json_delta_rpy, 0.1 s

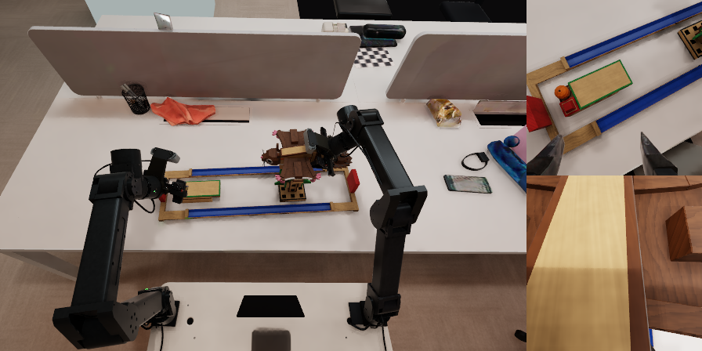R 431 -120 171, 1 68 -73, 100 4 4, 31. L 309 278 213, 52 -32 -79, -36 -92 14, 63. Camera -93 41 915, 53 -2 -85, 0 -100 2

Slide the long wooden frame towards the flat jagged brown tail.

{"right": {"position": {"x": -0.8, "y": -0.1, "z": -1.6}, "rotation": {"roll": -0.1, "pitch": 0.1, "yaw": 0.0}, "grip": 0.00}, "left": {"grip": 0.73}}
